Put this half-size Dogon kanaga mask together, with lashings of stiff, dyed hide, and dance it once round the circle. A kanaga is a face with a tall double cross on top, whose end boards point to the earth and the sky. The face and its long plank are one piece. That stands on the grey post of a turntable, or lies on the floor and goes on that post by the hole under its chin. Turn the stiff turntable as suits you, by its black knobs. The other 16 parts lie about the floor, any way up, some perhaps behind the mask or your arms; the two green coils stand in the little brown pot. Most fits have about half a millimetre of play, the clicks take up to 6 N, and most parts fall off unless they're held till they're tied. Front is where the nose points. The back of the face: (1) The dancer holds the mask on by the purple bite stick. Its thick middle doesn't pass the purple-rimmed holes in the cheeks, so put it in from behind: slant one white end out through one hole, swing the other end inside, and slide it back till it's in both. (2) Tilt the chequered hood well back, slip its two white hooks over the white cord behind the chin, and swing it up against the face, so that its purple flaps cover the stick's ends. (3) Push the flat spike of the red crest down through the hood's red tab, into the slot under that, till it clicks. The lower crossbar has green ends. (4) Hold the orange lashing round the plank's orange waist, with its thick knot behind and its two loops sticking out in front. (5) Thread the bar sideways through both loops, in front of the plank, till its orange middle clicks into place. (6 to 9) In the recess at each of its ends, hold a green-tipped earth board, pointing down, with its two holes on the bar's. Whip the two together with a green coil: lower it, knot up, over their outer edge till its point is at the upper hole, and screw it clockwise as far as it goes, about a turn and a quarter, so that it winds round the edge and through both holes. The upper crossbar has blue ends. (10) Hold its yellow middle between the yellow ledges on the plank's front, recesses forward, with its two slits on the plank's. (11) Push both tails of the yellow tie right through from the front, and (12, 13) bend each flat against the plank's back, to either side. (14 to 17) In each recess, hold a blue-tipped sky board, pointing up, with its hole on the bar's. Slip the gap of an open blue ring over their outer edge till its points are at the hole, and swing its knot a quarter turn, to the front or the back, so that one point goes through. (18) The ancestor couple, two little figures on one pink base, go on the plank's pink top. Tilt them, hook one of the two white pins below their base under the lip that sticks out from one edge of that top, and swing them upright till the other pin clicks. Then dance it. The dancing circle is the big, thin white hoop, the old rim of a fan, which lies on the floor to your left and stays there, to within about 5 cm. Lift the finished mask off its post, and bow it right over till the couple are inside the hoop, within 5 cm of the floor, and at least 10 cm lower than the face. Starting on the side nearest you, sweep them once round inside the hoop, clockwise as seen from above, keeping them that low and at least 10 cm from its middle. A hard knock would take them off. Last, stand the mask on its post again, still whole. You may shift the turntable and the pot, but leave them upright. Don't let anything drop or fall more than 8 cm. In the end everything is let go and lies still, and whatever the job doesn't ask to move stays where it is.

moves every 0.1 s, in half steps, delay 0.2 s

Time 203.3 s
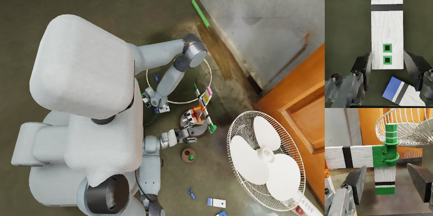C568 R559744318595507529529500404057e488714210 L475808385473592529576502565041e533660389

L523460458464496503490
L523456454464494505490
L527456451462496503490
L529454449462496503490
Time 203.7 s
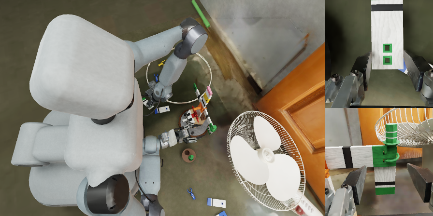C568 R559744318595507529529500404057e488714210 L478800375469595503574522564041e530647397

L527452449464494503490
L533454447464496501490
L533454447464496503490
L535454447464496503490
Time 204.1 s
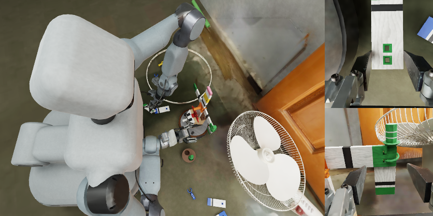C568 R559744318595507529529500404057e488714210 L483790363466591474571542557041e526636404

L537454447464496501490
L535454447462496501490e473500529
L535456447462496503490e474510524
L533460451464494503490
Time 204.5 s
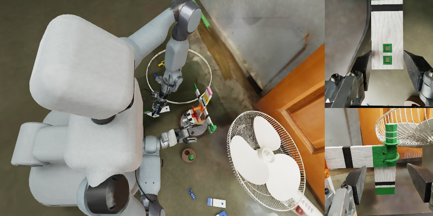C568 R559744318595507529529500404057e488714210 L488779350465578449567559544041e521633409

L529462451464494503490
L525466456464496503490
L525468458464496503490
L523474466464496503490
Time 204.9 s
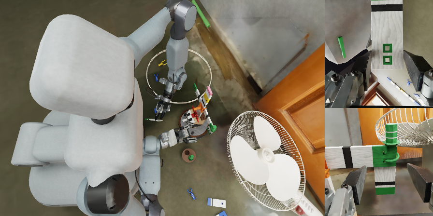C568 R559744318595507529529500404057e488714210 L494769339465559428564571527041e517637413

L519476470462496503490
L512492486480496502490
L506508500
L504504502
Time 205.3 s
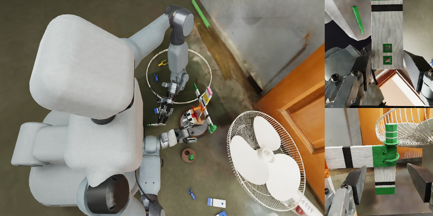C568 R559744318595507529529500404057e488714210 L497763331466537414562578509041e516646414

hold
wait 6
R502506502498498502500e502498498
R506522504496494504500e506494490
R512540504494488508500e510488482
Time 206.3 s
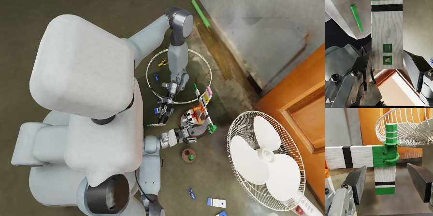C568 R559745318595508529529500404057e489714209 L498763331466537413562578509041e516647414

R518558502492482514500e513482470
R522568496492478518500e515476464
R524572490492478518500e517472460
R522574482494478520500e517468460
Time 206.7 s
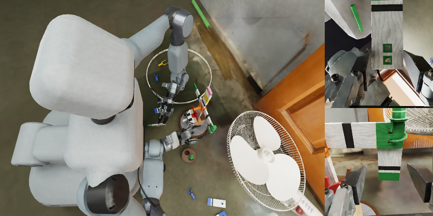C568 R560755320590518539540499408057e490711205 L498763331466537413562578509041e516647414

R520568476498478524500e517466458
R519558470500480524500e515462456
R519544468502482520500e515464460
R517532466504484520500e511466464
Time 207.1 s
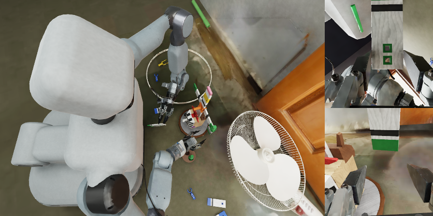C568 R563770317577534554555506417057e493704196 L498763331466537413562578509041e516647414

R517520466506488518500e509468468
R515508472508492512500e508474474
R512504478506494508500e506480482
R510502484502498504500e502488490
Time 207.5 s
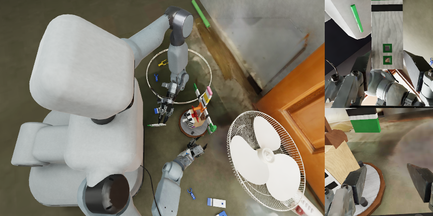C568 R565777311565542563562518424057e495698189 L498763331466537413562578509041e516647414

R506500492e502496496
hold
hold
hold
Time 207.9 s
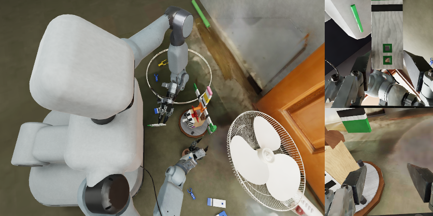C568 R566777308563543565563522425057e496695187 L498763331466537413562578509041e516647414

hold
R496502504502498502500e502500500
R480510512504494506500e500500502
R460518521506488510500e500502502
R439526529510482514500e500504504
R421528537514478516500e498506506
R405528538516476518500e498508508
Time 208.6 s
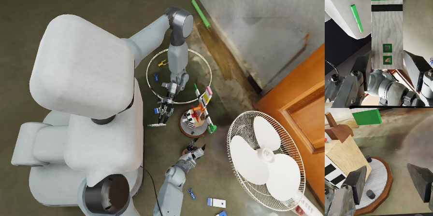C568 R561779312556543571566528431057e496695187 L498763331466537413562578509041e516647414

R393524538520474522500e498508508
R385518534522472524500e498510508
R382508526524470522500e496510508
R380500518524472522500e496510508
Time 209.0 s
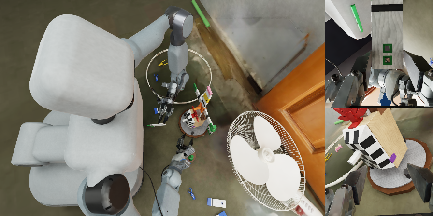C568 R540783320535538586572547450057e496696188 L498763331466537413562578509041e516647414

R386492510524474522500e496510508
R390482504526474520500e498510510
R402476496526478518500e498510510
R412476490524480516500e498508508
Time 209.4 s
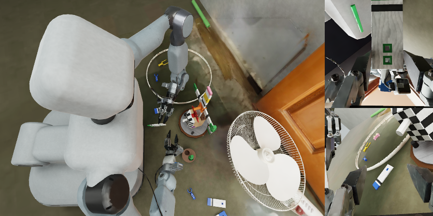C568 R516780324511523597571566476057e495698190 L498763331466537413562578509041e516647414

R422474485522482514500e496508508
R436476483520484512500e496508506
R448480483516488510500e498506506
R464486487510492506500e498504504
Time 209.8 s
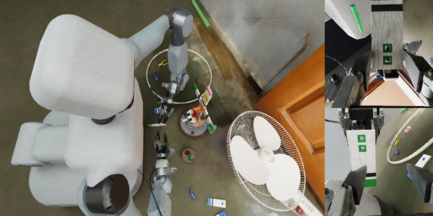C568 R499774322495505600565576500057e495699191 L498763331466537413562578509041e516647414

R476492492506494502500e498502502
R492498498e500502502
hold
hold
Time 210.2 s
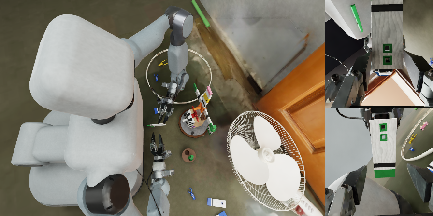C568 R493771320489497599562578509057e495700192 L498763331466537413562578509041e516647414

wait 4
R496496522502502502500
R497494540
R499494536
R501494528500502500500
